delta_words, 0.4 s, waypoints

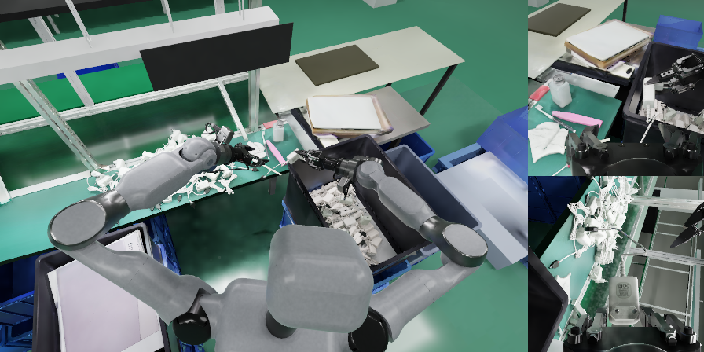R 159 889 708, -82 26 51, -31 -95 -2, 39. L 10 830 657, 63 61 48, 66 -10 -74, 80. Camera 1134, 2 83 56, 100 -3 0

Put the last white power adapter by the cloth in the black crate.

R right 103 down 20 near 7 tipnear 12 cw 15 tipleft 3 close 39 L left 8 up 4 near 5 tipaway 0 open 7
